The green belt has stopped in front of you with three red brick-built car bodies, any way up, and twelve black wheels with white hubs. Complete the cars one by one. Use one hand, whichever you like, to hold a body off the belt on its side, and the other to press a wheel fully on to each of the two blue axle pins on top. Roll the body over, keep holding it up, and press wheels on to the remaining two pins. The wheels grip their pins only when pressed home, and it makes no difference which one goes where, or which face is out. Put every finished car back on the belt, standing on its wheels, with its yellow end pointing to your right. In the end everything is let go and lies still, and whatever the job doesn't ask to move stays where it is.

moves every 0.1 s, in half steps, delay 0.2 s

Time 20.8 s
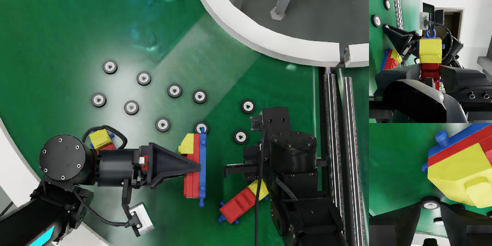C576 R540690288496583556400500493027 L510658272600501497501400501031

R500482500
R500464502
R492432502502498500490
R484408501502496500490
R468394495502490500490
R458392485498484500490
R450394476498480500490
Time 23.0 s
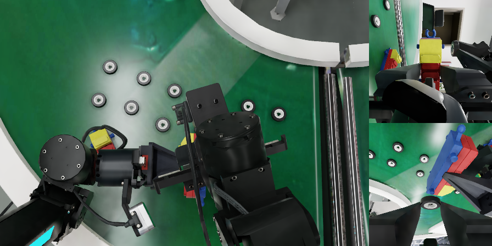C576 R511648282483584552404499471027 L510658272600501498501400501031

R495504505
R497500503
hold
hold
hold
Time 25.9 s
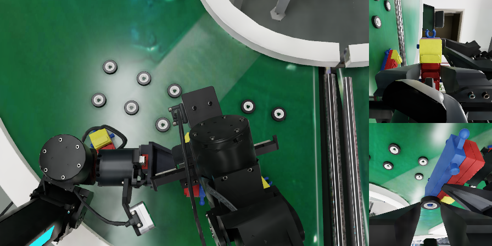C576 R510654283484583554404500471027 L510658273600501498501400501031

R501506496
R501502496498498500514
R503500495498498500511
R503486497498498500507
R499474496
R513460501498496498500 L501504504
R528456504498494498500 L501506504
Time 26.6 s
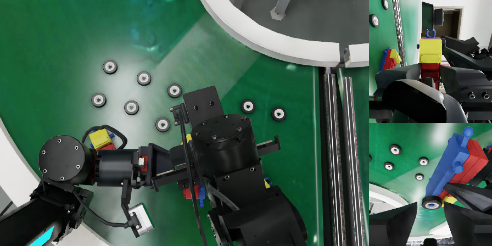C576 R511652283484583553404500471037 L510657272600500497500400499031

R551490507498488498508 L501506504
R561524507498484498508 L501504504
R561536509498482498505 L499504504
R539540520502478500500 L499506504
R520554526504476501500 L501506504
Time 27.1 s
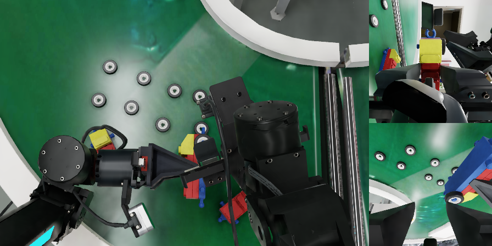C576 R521651284482585549406500466044 L510657272600500497500400499031

R510570527502474502500 L499504504
R507548521504480501500 L499504504
R507544523507482503500 L501506504
R507550523507480503500 L501506504
R507558521505480503500 L499506504
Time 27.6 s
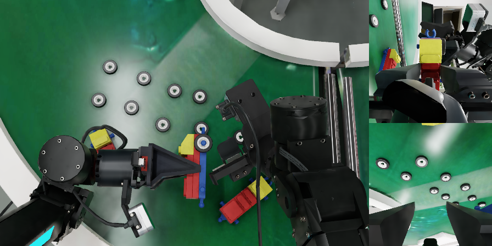C576 R527664288475585546412500453044 L510657272600500497500400499031

R505542515502484502500 L499506504
R501528514505486503500 L499506504
R501524512507488503500 L499506504
R502524510505490503500 L501506504
R502522508503490503500 L501504504
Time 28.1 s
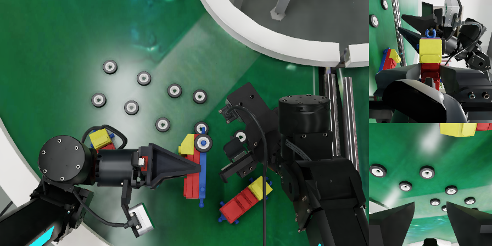C576 R529675291470584544417500444044 L510657272600500497500400499031

R499516506503492503500 L501504504
R499510506502494502500 L498502502
R499510504502494502500
R499512504503496503500
R499512504503496503500 L500504502
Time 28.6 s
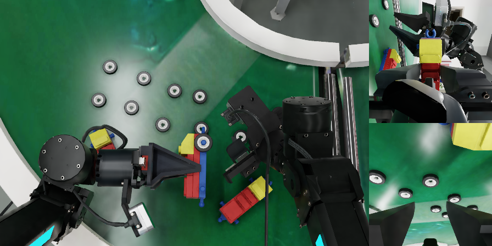C576 R530680292468584544420500440044 L510658272600500497500400500031

R499512504
R497506503
hold
R497498503
R497498503
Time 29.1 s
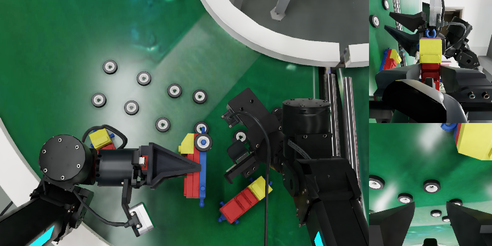C576 R530683292467584544420500440044 L510658272600501497501400500031

hold
hold
R497498503
hold
hold
hold
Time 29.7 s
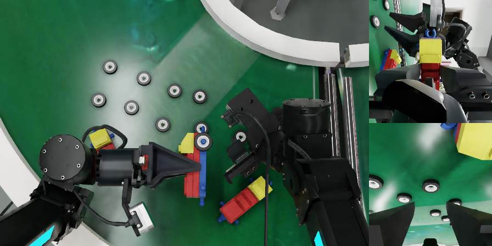C576 R530683292466583544421500439044 L510658273600501498501400500031

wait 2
R500512500
R500522500
R500524498
R500520498
R500516500
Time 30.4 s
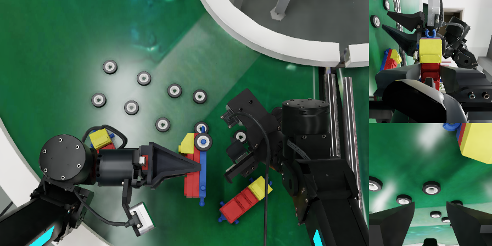C576 R529685293465583544421500439044 L510658272600501498501400500031

R500516500
R502516498
R502514498
R500514500
R500510500
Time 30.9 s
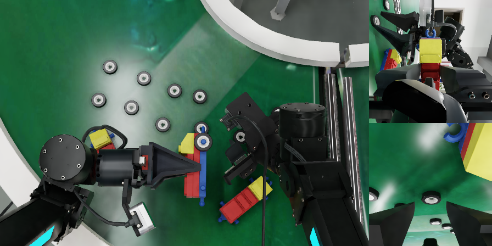C576 R529689293465583544421500439044 L510658272600501498501400500031

R500506498
hold
hold
R500502498500498500470
R500502498500498500470
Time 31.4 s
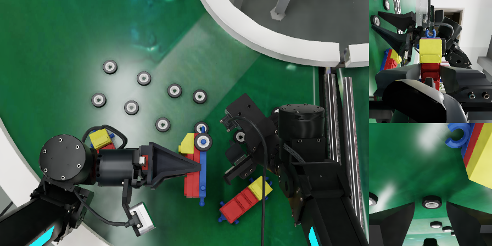C576 R530690293466583544421500439044 L510658272600501498501400500031

R500502498500500500481
R500502498500500500487
R500502498500500500487
R502502498500500498487
hold
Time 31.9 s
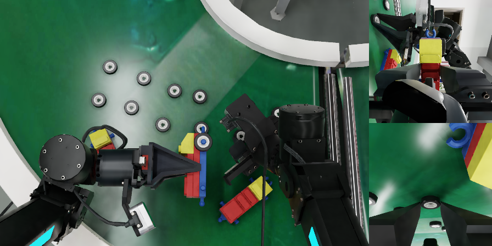C576 R529690293465582544422500438027 L510658272600501498501400500031

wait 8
R502482498
R502464498498502500490
R506426499498512500490
R509392504498522500490
R505374493498534500490
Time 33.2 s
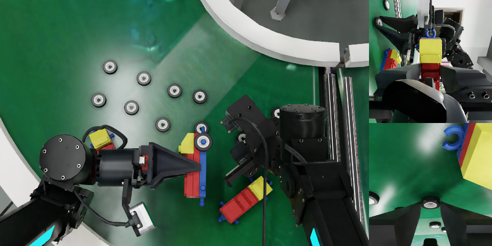C576 R530688291467584542421500439027 L510658272600501498501400500031

R502374479496540501490
R477392458496542501490
R455404444496542501490
R447430444500534502490
R446450448503526503490
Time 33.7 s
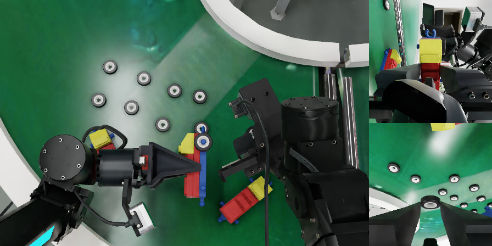C576 R531663288480586547409501459027 L510658272600501498501400500031

R455462454503524503490
R474470475505518503490
R474472477507516505490
R476476475507516505490
R470472476509514504490
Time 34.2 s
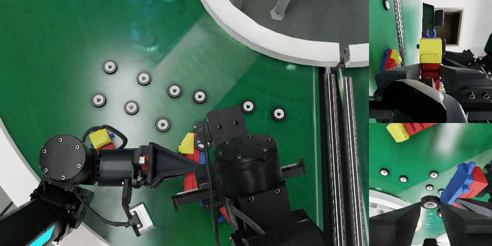C576 R519652274490586549403502477027 L510658272600501498501400500031

R474474483510512506490
R483478489509512504490
R486482491507510505490
R484482493507508505490
R487484495507508505490
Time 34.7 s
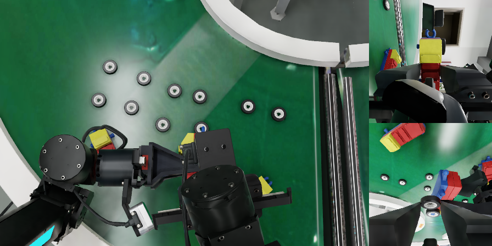C576 R514650268494585552401502485027 L510658272600501498501400500031

R487484497507506505490
R492484502507506505490
R493490504507506505490
R491496506509506504490
R491494506507504505490
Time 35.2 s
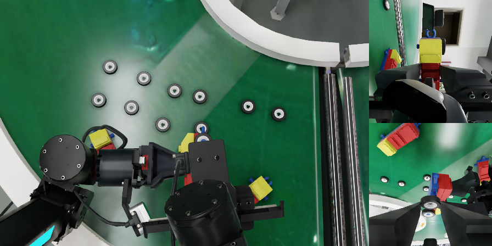C576 R512649265496585553401501489027 L510658272600501498501400500031

R494488510507502505490
R496484509507502505490
R496484509507502505490
R496486509505502503490
R496486509505502503490
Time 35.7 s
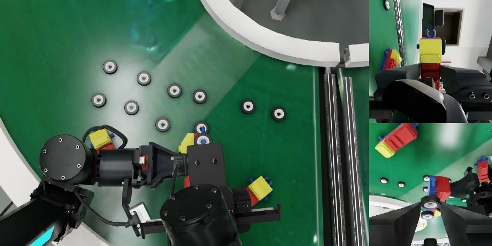C576 R511651265496584554400501491027 L510658272600501498501400501031

R497488507505502503490
R497492505
R497490507
R495488507505502503490
R495488507505502503490
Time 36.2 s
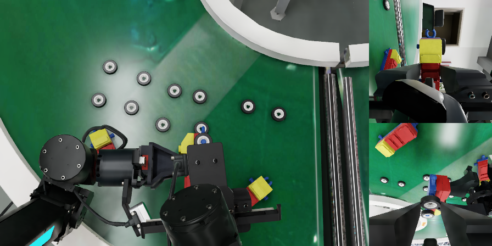C576 R511650265496584554400501491027 L510658272600501498501400501031

R495490507505502503490
R497490507505500503490
R497488507505500503490
R496488509505500503490
R496488509505500503490
R498488509505500503490
R497488507505500503490
R497488507505500503490
R494486511505502503490
R493484514505502503490
R494486511
R497492507
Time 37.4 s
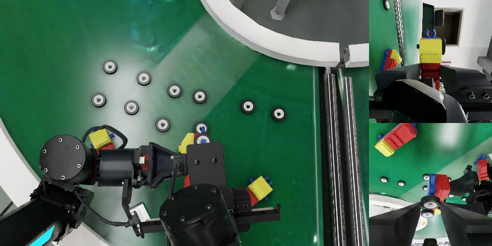C576 R511650265496584555400501491027 L510658272600501498501400501031

R497492507
R497492507
R497492507
R497492507
R497492507
R497492507
R497492507
R497494507
R499496504
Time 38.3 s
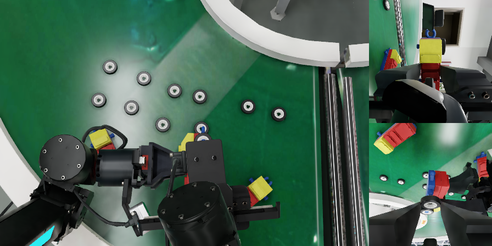C576 R510649266496583555400501491027 L510658272600501498501400501031

hold
hold
R500504500
R499510496
R501516496
R500512498
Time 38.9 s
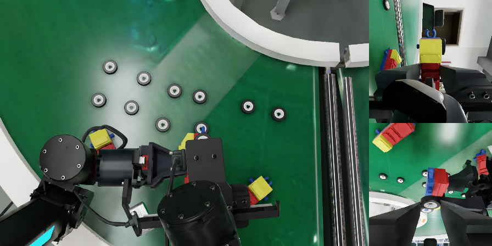C576 R510649266495583556400500492027 L510658272600501498501400501031

R498508500
R500510500
R500512498
R500512498
R500506498
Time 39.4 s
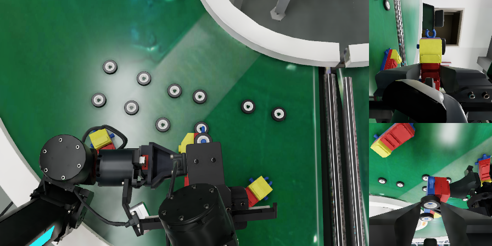C576 R510653266496583556400500492027 L510658273600501498501400501031

R500504498
R500504498 L500496498
R500504498 L500496498
R500504498
R499504496
R499502496
hold
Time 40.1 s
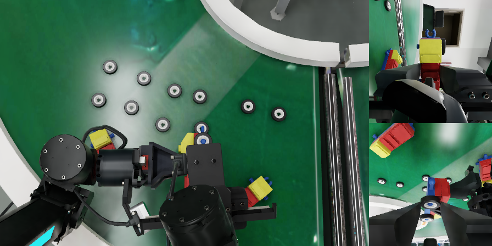C576 R510654266496582557400500492027 L510658273600501498501400501031

R499504496
R499504496
hold
R499502496
R500502498
R500504498
R499504496
R499502496498498500514
R499498496498498500511
R500486498498498500507
R500474498 L499504506
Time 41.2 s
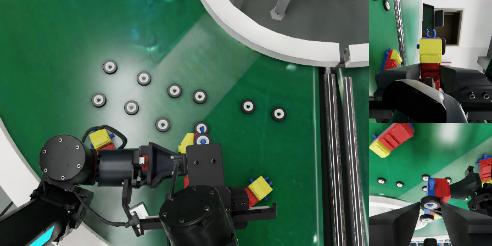C576 R510653266495582557400500492033 L510658272600501497501400500031

R508462508 L499506506
R516458517 L501506506
R532482534498502498508 L499506506476496501490
R543506546496502499508 L499506506453496502490
R548520551496500499505 L501506506441498503490
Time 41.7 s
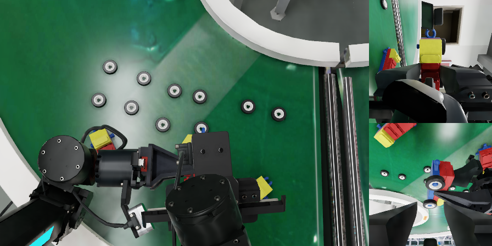C576 R512646269495582557400499493039 L510657272600500496500400501031

R549524549 L499508506429498503490
R547528545500498500500 L499508506421498503490
R547532547 L499506506417496504490
R530520534 L499508506437496503490
R532520532500498502500 L499508506437498503490
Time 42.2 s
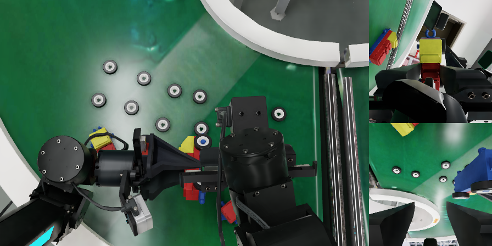C576 R525652280498583555400500496044 L510657272600500496502411546031

R537526537502500502500 L499508506427498504490
R550536542 L499508506417498504490
R535526529 L499508506439496503490
R531526530 L499508506439498503490
R534530535502498502500 L499508506429498505490
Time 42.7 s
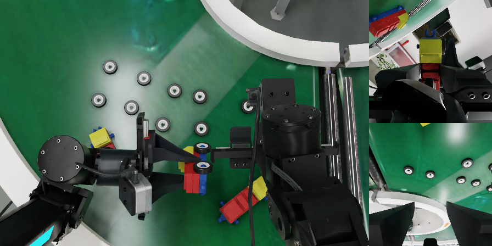C576 R535659288499584555400501498044 L510657272600500496503446584031

R550542540 L500508508417498506490
R537532527 L499508506437498503490
R523534532 L499504506435496502490
R514538538504498501500 L499504506427496504490
R518546535 L499506506425498504490
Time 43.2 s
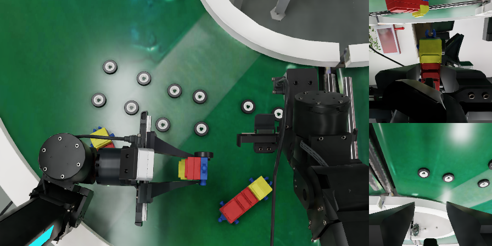C576 R545667295500584555400501499044 L510657272600500496504494600031

R515532523 L499506506443498502490
R507522523 L499504506445498502490
R500522520 L499506506443498502490
R500526516 L499506506444498504490
R501522512 L498506509453496502490
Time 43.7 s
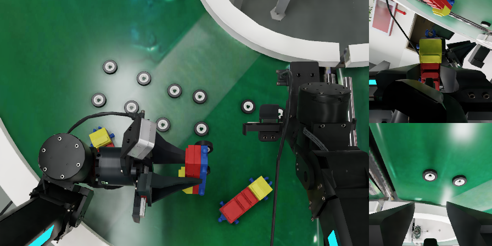C576 R548676301500583556400501500044 L510657272600500496504542591031

R503516512502500502500 L498506509462496502490
R503510512 L498504509472496502490
R500512508 L499506506460498503490
R499516506 L499506506443498502490
R499518506 L499504506433498502490
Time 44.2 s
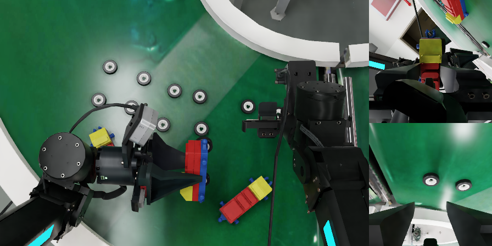C576 R549680303500583556400501500044 L510657272600501496503569572031

R499516504 L499504506445496502490
R500510502 L500504508433496502490
R500504502 L498504509417498504490
L497506507427498504490
L499506506445496502490
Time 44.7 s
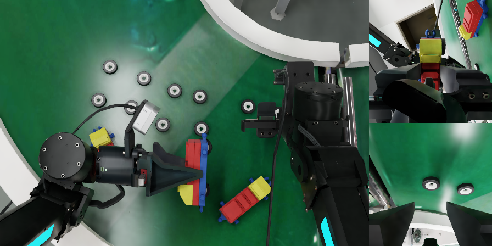C576 R549682304500582557400501500044 L510657271600500496501595530031

L499506506469496501490
L499508506488496501490
L499508506
L499508506
L499508506
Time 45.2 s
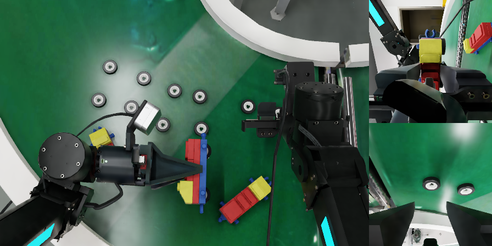C576 R549683304500582557400500500044 L510657272600500496500600500031

L499508506
L499508506
L499508506
L499504504
hold
hold
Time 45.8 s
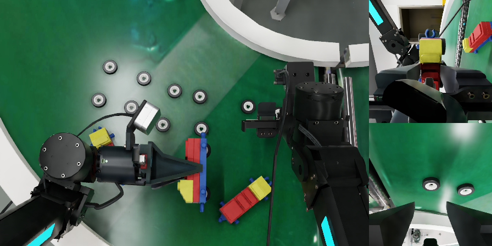C576 R549683304500582557400500499044 L510658272600500497500600499031

hold
R500512498
R500522498
R500524498
R500522498
R500516500
R500516500
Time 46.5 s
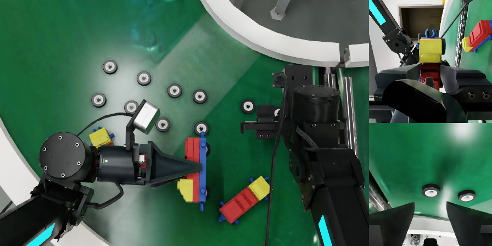C576 R549686304500582557400500499044 L510658272600500497500600500031

R500516498
R500516498
R500514498
R500510498
R500506498
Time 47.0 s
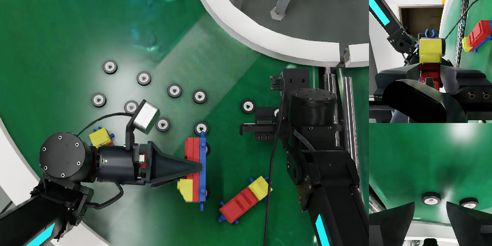C576 R549689304500582557400500499044 L510658272600500497500600500031

hold
hold
R500504498498500500470
R500504498498500500470
R500502498498500500481
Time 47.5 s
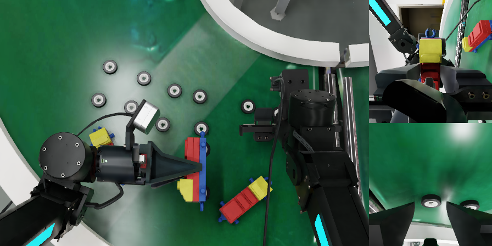C576 R549690304500582557400500499039 L510658272600500497500600500031

R500502498498500500488
R500502498498500500488
R500502498498500500488
hold
R499502496
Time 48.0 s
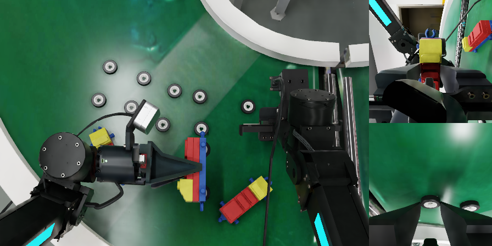C576 R548690304499582557400500499027 L510658272600500497500600500031

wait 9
R497482497
R495464497
R474430495502494500490
R455400500506490499490
R437384493506488501490
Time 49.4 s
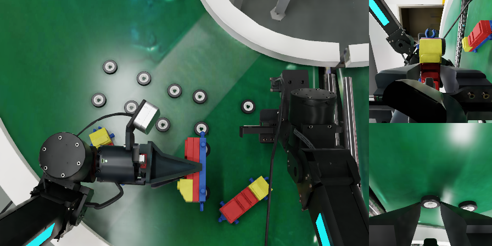C576 R548688302499584554400500499027 L510658272600500497500600500031

R429388483504486501490
R425396467502486500490
R426400461504484499490
R424408453504484501490
R423416449504484501490
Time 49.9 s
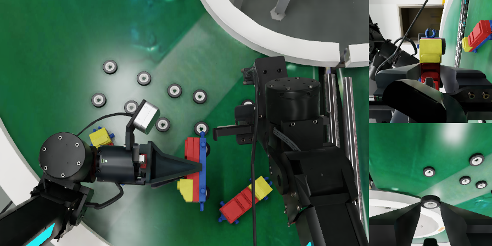C576 R532665298493584554401499488027 L510658272600500497500600500031

R436438452504486501490
R453460461504490499490
R468474474502494500490
R476476485504496501490
R479478488504496501490
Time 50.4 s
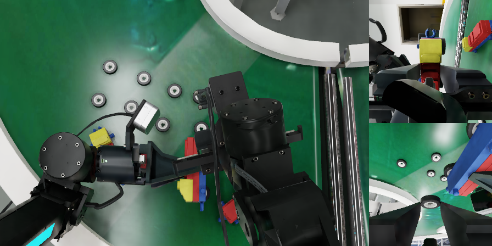C576 R517651286486583553403499475027 L510658272600500497500600500031

R482480492506496501490
R482484492506496501490
R485484495506498501490
R485482499507498503490
R487486505507498503490
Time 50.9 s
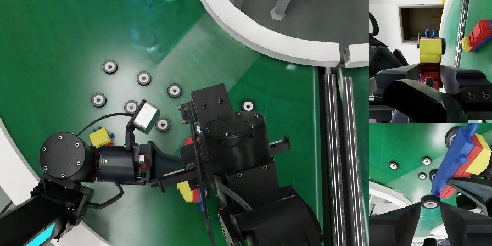C576 R513650282484584552404499471027 L510658272600500497500600500031

R490494508507500503490
R490496508506500501490
R492492510506500501490
R494490511506500501490
R496490511507500503490
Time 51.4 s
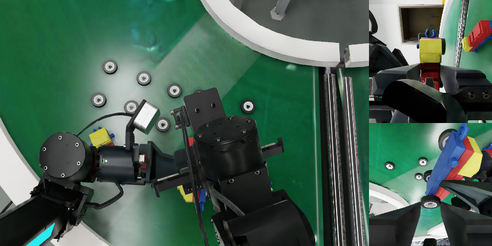C576 R511650281483584552405499470027 L510658272600500497500600500031

R498490509506502501490
R498490509
R498488509
R498488509
R498488509
